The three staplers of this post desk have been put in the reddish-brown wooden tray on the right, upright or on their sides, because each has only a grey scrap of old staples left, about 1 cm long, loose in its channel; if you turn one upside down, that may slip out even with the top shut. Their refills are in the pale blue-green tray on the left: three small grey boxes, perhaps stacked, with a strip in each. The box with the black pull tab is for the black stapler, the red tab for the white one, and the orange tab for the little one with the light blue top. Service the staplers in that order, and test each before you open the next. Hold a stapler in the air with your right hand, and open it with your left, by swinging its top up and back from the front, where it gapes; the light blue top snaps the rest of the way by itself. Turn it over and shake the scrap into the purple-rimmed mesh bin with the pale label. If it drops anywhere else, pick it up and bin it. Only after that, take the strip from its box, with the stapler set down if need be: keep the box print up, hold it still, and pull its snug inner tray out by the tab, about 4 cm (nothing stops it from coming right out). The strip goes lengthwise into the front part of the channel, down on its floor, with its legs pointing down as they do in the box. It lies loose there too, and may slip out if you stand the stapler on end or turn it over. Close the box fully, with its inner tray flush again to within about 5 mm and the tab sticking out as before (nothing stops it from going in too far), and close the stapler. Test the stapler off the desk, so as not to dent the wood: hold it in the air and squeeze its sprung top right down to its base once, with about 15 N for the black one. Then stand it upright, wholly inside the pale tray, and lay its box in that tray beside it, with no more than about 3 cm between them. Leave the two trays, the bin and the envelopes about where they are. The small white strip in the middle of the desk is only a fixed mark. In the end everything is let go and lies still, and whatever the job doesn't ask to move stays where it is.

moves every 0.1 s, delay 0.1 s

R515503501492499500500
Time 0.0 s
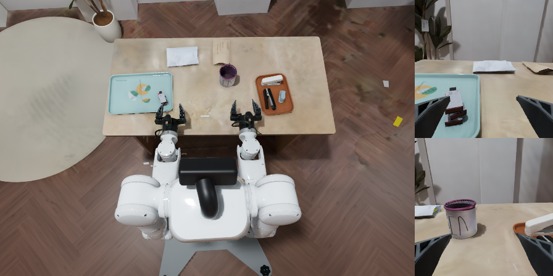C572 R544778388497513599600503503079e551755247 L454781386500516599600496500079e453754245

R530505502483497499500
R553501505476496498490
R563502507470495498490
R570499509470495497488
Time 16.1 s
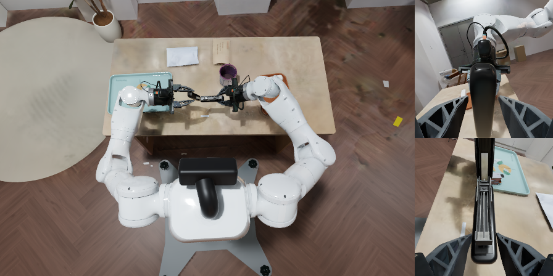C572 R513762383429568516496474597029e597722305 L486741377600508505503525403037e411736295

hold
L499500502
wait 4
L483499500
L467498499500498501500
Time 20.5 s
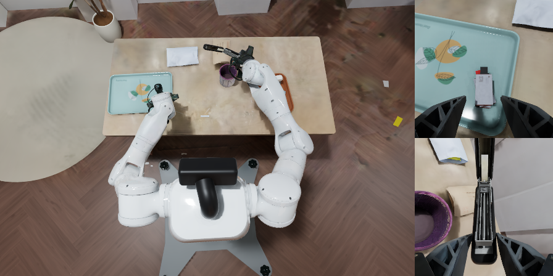C572 R539758438480562576532430565029e581725316 L442781394480581555594500533041e420744291

hold
hold
hold
hold
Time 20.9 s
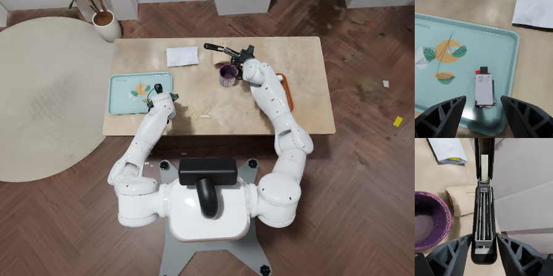C572 R539758438480562576532431565029e581725316 L442781394480581555594500533041e419744291

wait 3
R495505483494498505490 L499511503
R490511466487495511490 L498522507
R489522451482494515490 L496526509
R488530443479493517490 L495524511
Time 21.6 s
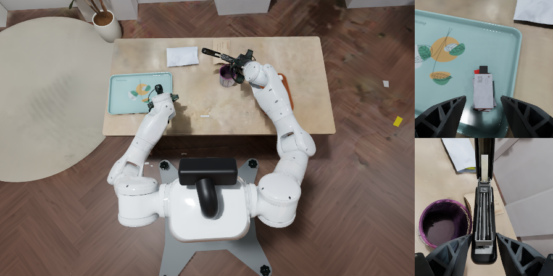C572 R534761429469568566535443575029e583726314 L442786396480581556594500533041e419744291

R487538440478492518490 L497518509
R488540442478493517490 L499512506
R489544445479494516490 L501505504500500500481
R490547448481494515490 L501501501500500500481
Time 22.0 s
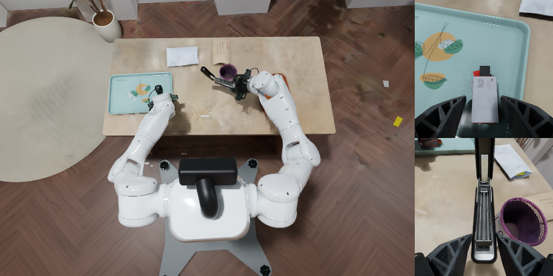C572 R527777402442573535534483592029e588731305 L440793399480581555594500534034e420743293

R495547462486496510490 L502500500500500499489
R497544476491497506490 L501500500500500499492
R497536488495499504490 L501500500500500500492
R499532494497500502490 L501500500500500500492
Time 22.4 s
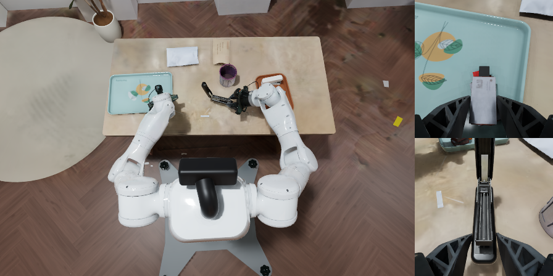C572 R525793392433571523531498595029e586735302 L440793399480581555594500534031e420743293

R500518498
R500507498
hold
hold
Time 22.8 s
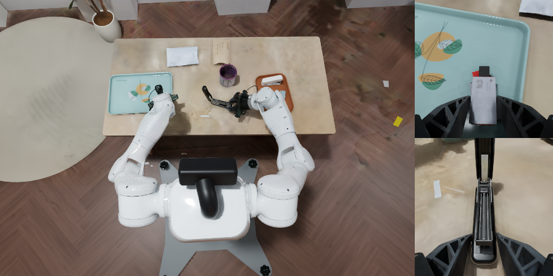C572 R525799391432570522531500595029e584737302 L440793399480581555594500534031e420743293

hold
R500502499
R500504499
R500505499
R499505499
R500505499
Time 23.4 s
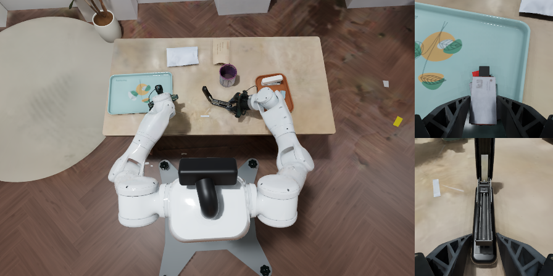C572 R525800391432570522531500595029e584737302 L440793399480581555594500534031e420743293

R500506499
R500506499
R500506499
R500500500
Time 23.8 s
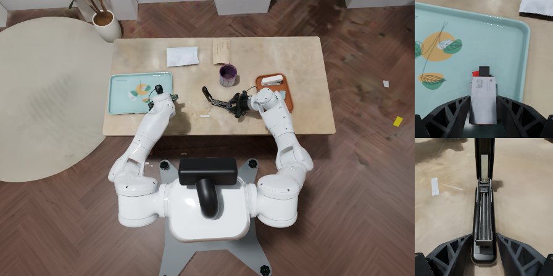C572 R525801392432570522531500595029e583737302 L440793399480581555594500534031e420743293

R500500500500500500490
hold
hold
hold
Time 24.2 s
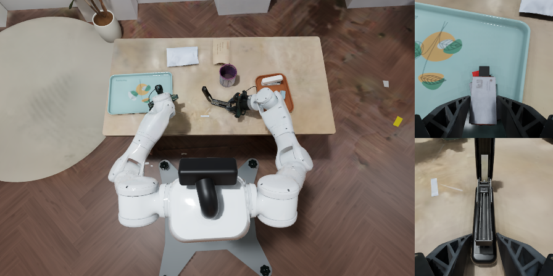C572 R525801392432570522530499595029e583737303 L440793399480581555594500534031e420743293

hold
R500500499500500500515 L501490499500502500490
R500500500500500500515 L502479499500503500490
R503496499500500500511 L514483491501521500490
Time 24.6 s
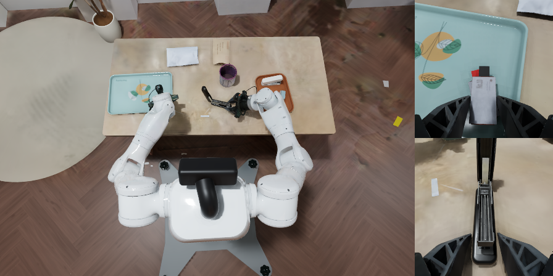C572 R525801392432570522530499595036e584737302 L441791399481582555595500532031e418742292

R506491498 L527493482501538500490
R509477493 L529504473500544501490
R509467488500499500500 L531506473500545501490e451455497
R488465479501496501500 L529507473500545502490e460452506
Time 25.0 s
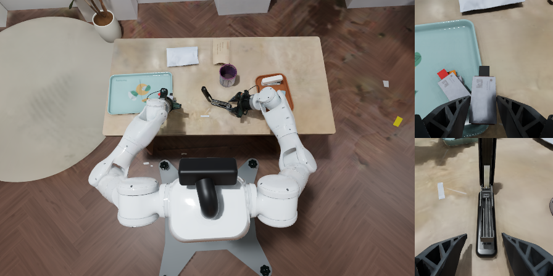C572 R527795390432570522530500595042e587736300 L453788392513580558598498480031e405734288

R466469470501494501500 L528506474500545502490
R451484463500492502500 L528506474499545502490
R450496461500491502500 L527506474500546502490
R451513461500492501489 L527506475500546501490
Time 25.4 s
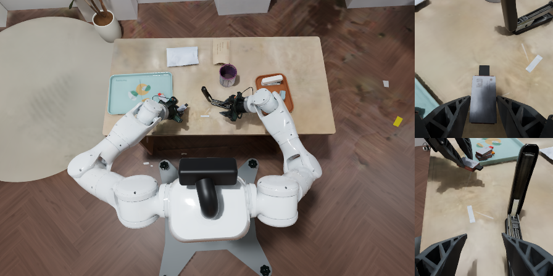C572 R512785376428568516521500598042e589738295 L468790379549580534557500418031e395719295

R455523465500493501489 L526506475500545501490
R467524473499495501488 L527507478500542501490
R479519482499496501493 L526509479500541501490
R491510492 L516515487500526501490
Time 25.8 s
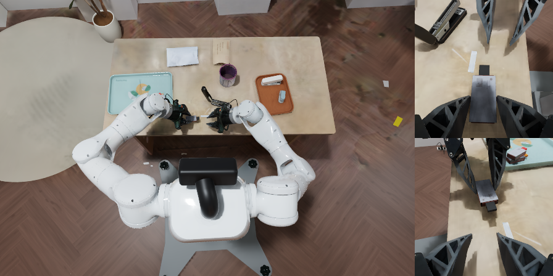C572 R498793366426567510514500599027e586742292 L481793368559580498496500400031e400716305

R497505496 L505521496500511501490
L499520497499504501490
L499514498e506510499
L498507499e503507498
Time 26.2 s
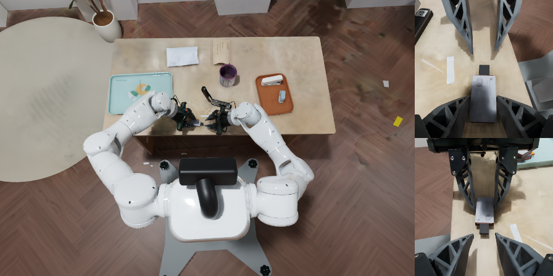C572 R498794365426567510514501599026e585742292 L482800367558581492486500401031e406717310

L500502499
L500502499
L500502499
L499502499
L499502499
L499502498
L499502498
R498502501 L499502499
R496504501 L499501499
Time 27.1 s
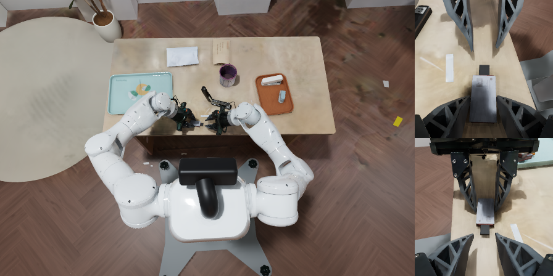C572 R497794365426567510513500599026e584743292 L482800368558581492486500401031e406719309

R495505501 L499501499
R495505502 L499501499
R496505502 L499501499
R496505502 L499501499
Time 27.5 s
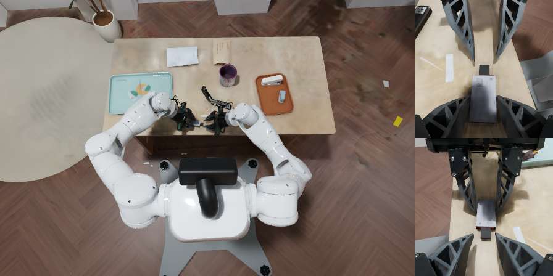C572 R495796365426567509513501599026e583743292 L482800368558581492486500401031e406719309

R496505502 L499501499
R496504502 L499501499
R496504502 L499501499
R496505502
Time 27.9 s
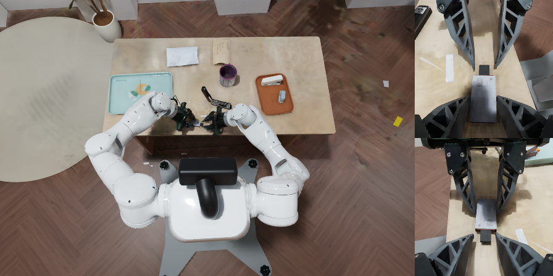C572 R493799365426567510513501599026e581744293 L482800368558581492486500401031e406719309

R496505502 L499501499
R495505502 L499501499
R497503502 L499501499
R499503501 L499501499
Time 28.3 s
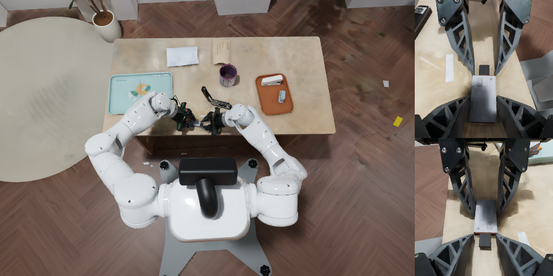C572 R491801365426567509513501599026e579744293 L482800368558581492486500401031e406719309

R500503501 L499501499
R500503501
R500500500
R500500500 L499501499
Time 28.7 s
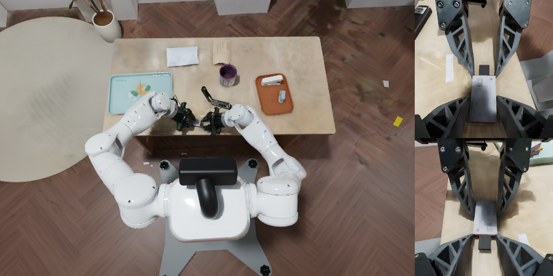C572 R491801366426567510513500599026e579745294 L482800368558581492486500401031e406719309

hold
L499501499
hold
R501499501
R502498501 L499501499
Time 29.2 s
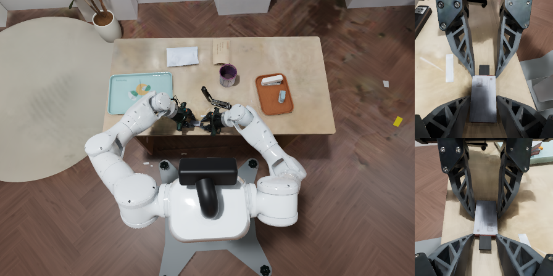C572 R491801366426567510513500599026e579745294 L482800368558581492486500401031e406719309

R502498501
R502499501 L499501499
R502499501501500500482
R502499501501500500482
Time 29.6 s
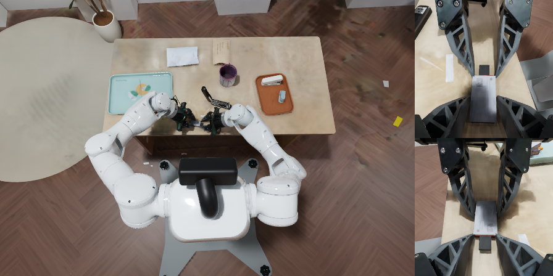C572 R491801366426567510513500599022e579745294 L482800368558581492486500401031e406719309

R501499501501501500491
hold
hold
hold
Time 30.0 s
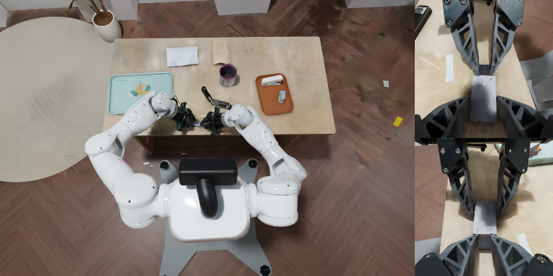C572 R491800366426567510514500599013e580744293 L482800368558581492486500401031e406719309

R507500499500500500505
R513500498
R518500498 L499501499
R518500497
R517499497
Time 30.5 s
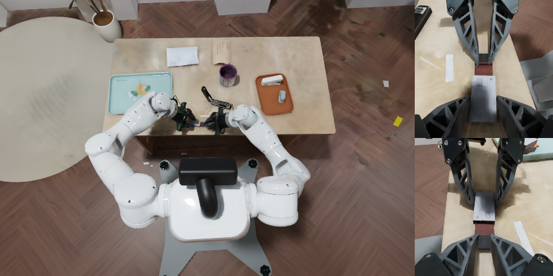C572 R498800365426567510514500599013e583743291 L482800368558581492486500401031e406719309

R515499498 L499501499
R508500499500500500514 L499501499
R503500499500500500510 L499501499
R500500499500500500505 L499501499
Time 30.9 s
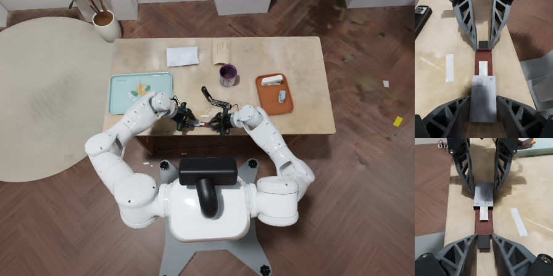C572 R502800365427567511514500599020e585743290 L482800368558581492486500401031e406719309

L499501499
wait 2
R499496499
R499491499
R499489500500500499500
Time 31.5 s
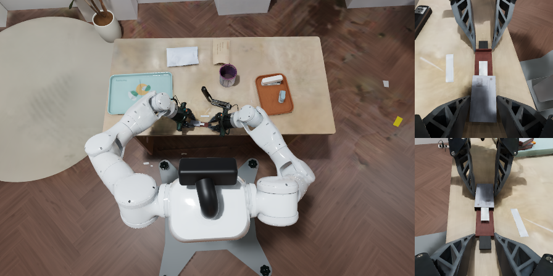C572 R501799365427567511514500599023e586742290 L482800368558581492486500401031e406719309

R499490501499500497500
R499493501
R499497500
hold
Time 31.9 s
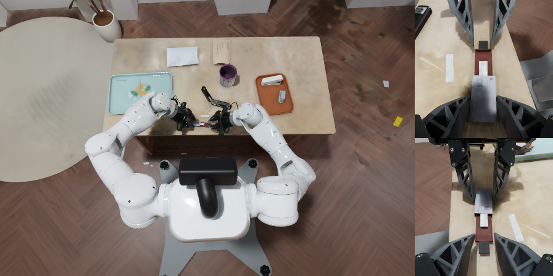C572 R501796365428569510514500599023e586742291 L482800368558581492486500401031e406719309

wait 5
R490501502500499499500
R481503504500498499500
R476503504500497501500
R479505503
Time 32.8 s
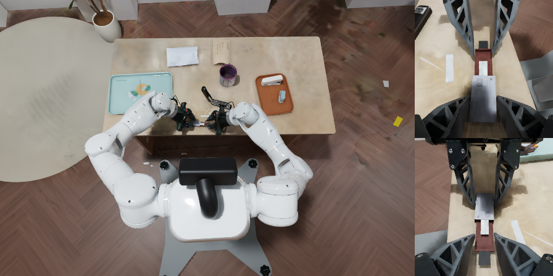C572 R497797365429570509512500599023e583742293 L482800368558581492486500401031e406719309

R486506502
R491506502
R497503502
R498500501
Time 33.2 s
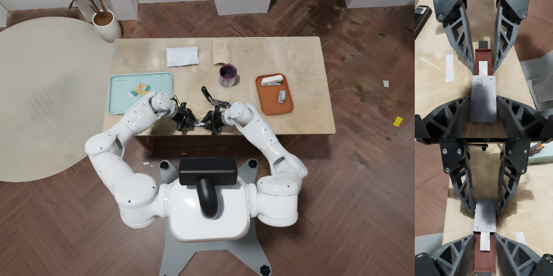C572 R492800366429569508511500599023e580743295 L482800368558581492486500401031e406719309

R498499501501499500485
R499499501501499500485
R499499501500500500492
hold
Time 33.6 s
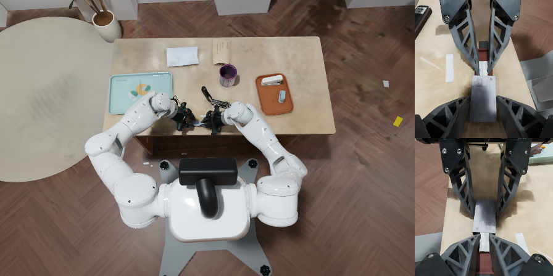C572 R492799366429570508511500599010e580743295 L482800368558581492486500401031e406719309

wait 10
R505500499
R510500498
R510500498
R508500499
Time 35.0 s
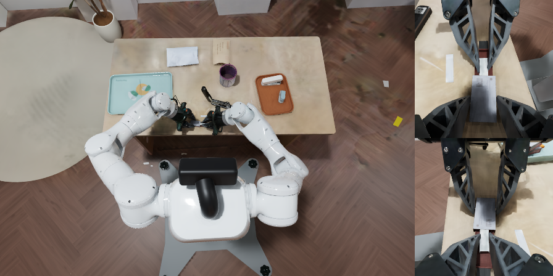C572 R494799366429570508511500599010e581743295 L482800368558581492486500401031e406719309

R505497499
R503494500
R504481502
R506467504
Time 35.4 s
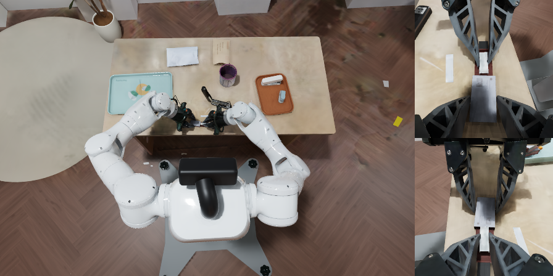C572 R495796365428570507511501599010e582742296 L482800368558581492486500401031e406719309

R524470525501505497500
R541481541500509495500
R551489550499511493500
R551492551499511493500
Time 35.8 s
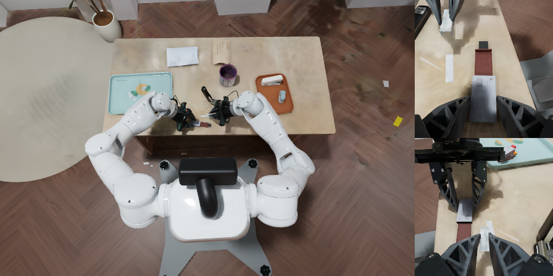C572 R507786379433573513520501598010e585737300 L482800368558581492486500401031e406719309

R543498544499509494500
R535503535499508495500
R519513518499504498500
R507520506
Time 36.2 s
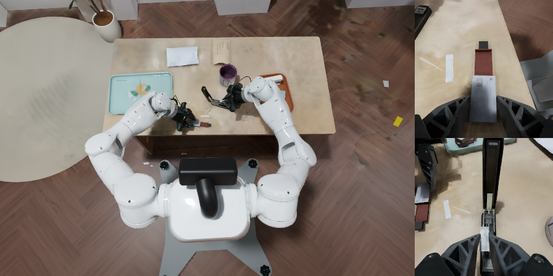C572 R520786392439577519529500596010e585733306 L482800368558581492486500401031e406719309

R502516500
R501508498
R501503499
R501503499
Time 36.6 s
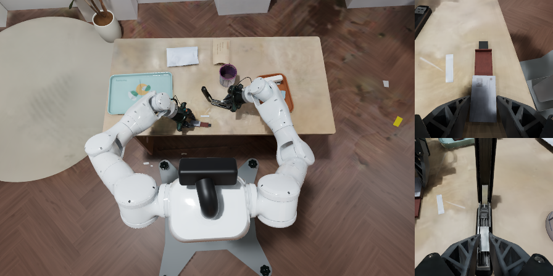C572 R521790393439577519530500595010e584733307 L482800368558581492486500401031e406719309

R501502499
R501502499
R501502499
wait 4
R501501500
R502502500501501499500
R502504500
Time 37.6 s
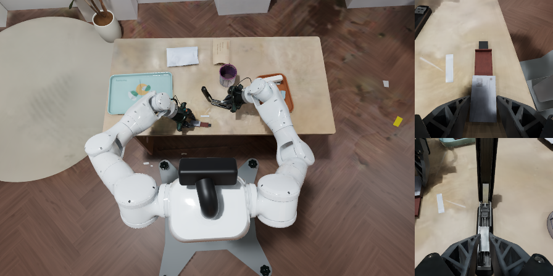C572 R521791393440577519530500595010e584733307 L482800368558581492486500401031e406719309

R500505499
R500503500
hold
hold
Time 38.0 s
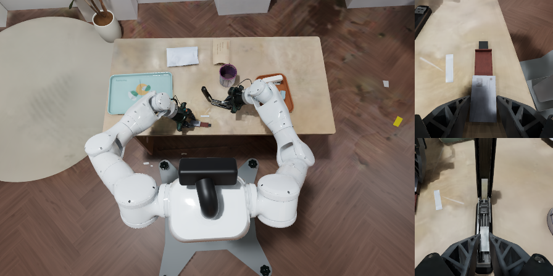C572 R522792393441578520531499595010e584734306 L482800368558581492486500401031e406719309

hold
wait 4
R500500500500500500506
R500500500500500500506
hold
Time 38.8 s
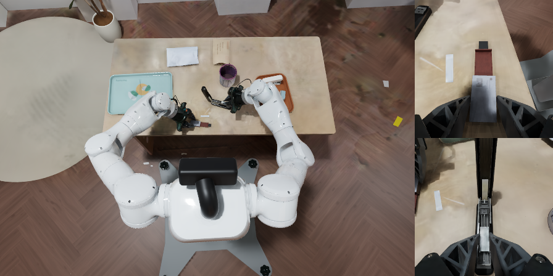C572 R521792393440578520531499595013e584734306 L482800368558581492486500401031e406719309

hold
hold
hold
R501490500
R502479499
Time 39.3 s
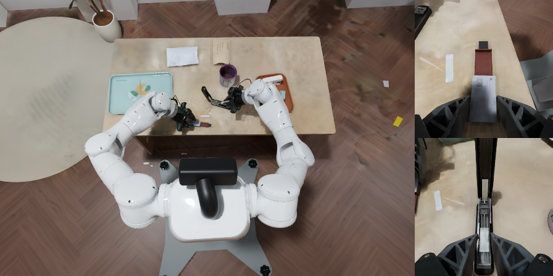C572 R521792392440578519530500595015e584734305 L482800368558581492486500401031e406719309

R492485481501496503507
R480497462502492506507
R469515446501490508512
R465521443501490508509
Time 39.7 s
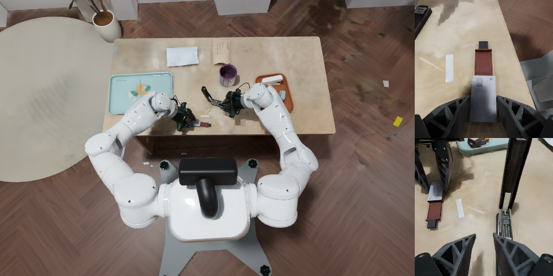C572 R516789383434574516523499597023e587736300 L482800368558581492486500401031e406719309

R469524451501491507510
R474524461500493506506
R483519480500497503500
R488516492
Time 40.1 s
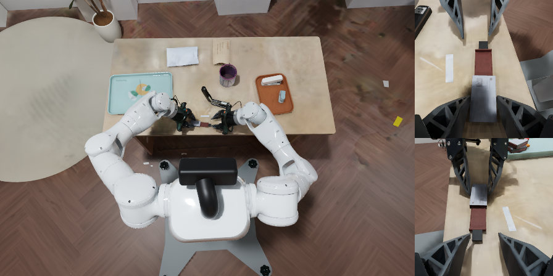C572 R503799364426567509512500599034e587741291 L482800368558581492486500401031e406719309

R496508500500500500474
R499503500499500500474
R500500501500500500485
hold
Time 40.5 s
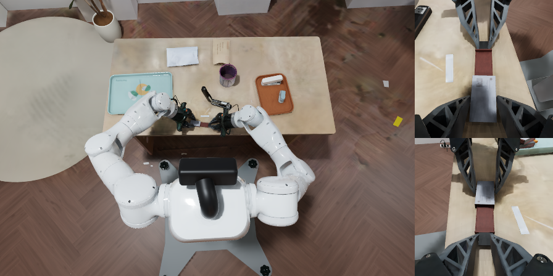C572 R502801365426567509512500599013e586742290 L482800368558581492486500401031e406719309

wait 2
R500497500500500500505
R500495500
R493496501
R486497502
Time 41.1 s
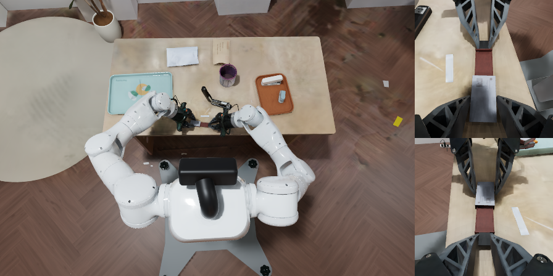C572 R502800365427567509513500599013e585743291 L482800368558581492486500401031e406719309

R480500503
R479502503
R482502502
R486502501
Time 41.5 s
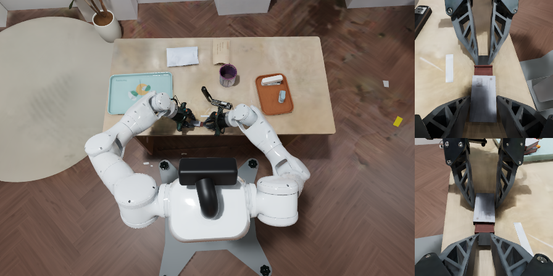C572 R495800366426567510512500599013e581744293 L482800368558581492486500401031e406719309

R493502500
R498501500
hold
hold
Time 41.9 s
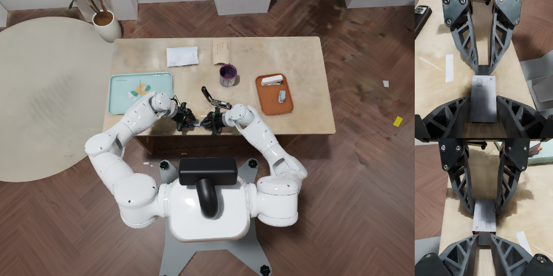C572 R492801366426567510512499599013e580744294 L482800368558581492486500401031e406719309

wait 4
R500500499500500500514
R500500499500500500510
R500500500500500500506
hold
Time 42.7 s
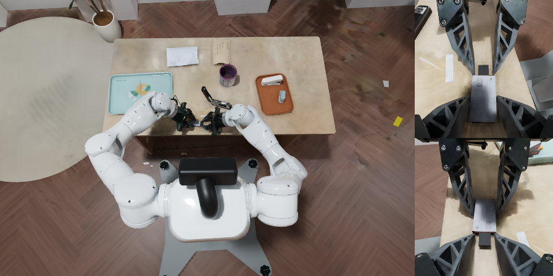C572 R492801366426567509512500599023e580744294 L482800368558581492486500401031e406718309

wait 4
R508488499 L499490499
R515476499 L499480499
R524460508500502499500 L478473510501488500490
R528450515500503499500 L457472519502477499490
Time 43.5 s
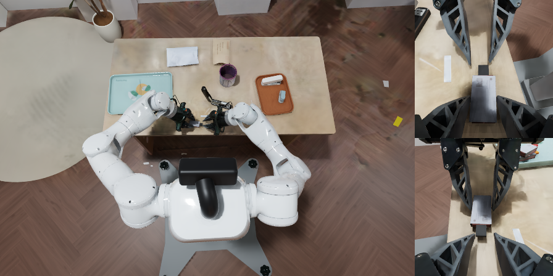C572 R497793365427568509513501599023e584741294 L479795368558581495493499400030e402716306

R537453528502505499500 L440479522501471500490
R543464534502507498500 L440484521501470499490
R548487537500508498500 L438488522501469499490
R551502539500509498500 L436491521501468500490
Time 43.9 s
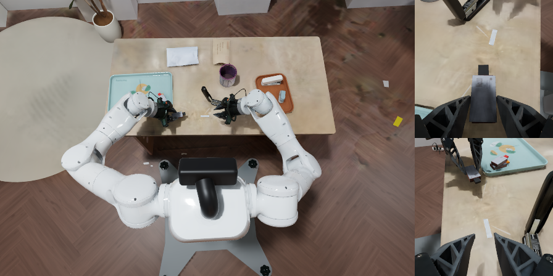C572 R513779378429569515521500598023e590736296 L453789376555581521536499407030e391711294

R546524533499508498515 L437493522501468500490
R537536527500506498515 L437494521501469500490e491498477
R524535517499504499514 L436495522501469500490e494500481
R514525510499503499507 L435496522501468500490
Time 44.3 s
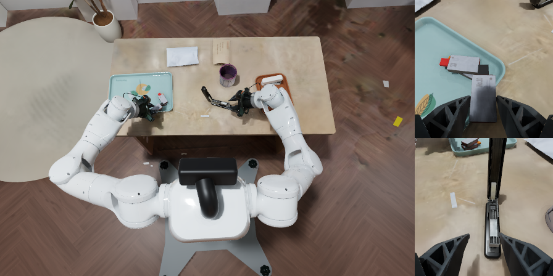C572 R528791389432571521529500596040e590734299 L427788385539581543574500433030e386708285

R506512506 L434497522501468500490
R501504502 L434498521501468500490
L434501522500468500490
L436503522501469500490
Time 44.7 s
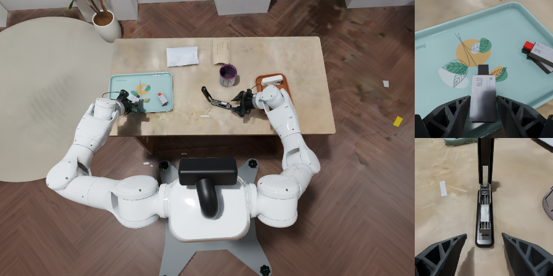C572 R530794390433571522531500595043e589735300 L403788392518581555595500469030e386709282

L446507520501473500490
L453511516501477499490
L475515511501487499490
L489517507501495500490e511516507
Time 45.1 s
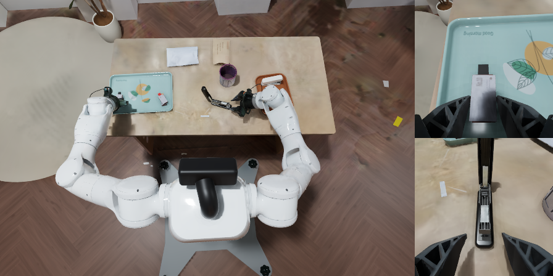C572 R530794390433571522530500595043e589735300 L381794398497582558600500505030e390715286

L499514504e508513504
L501509502
L500502503
L501499503
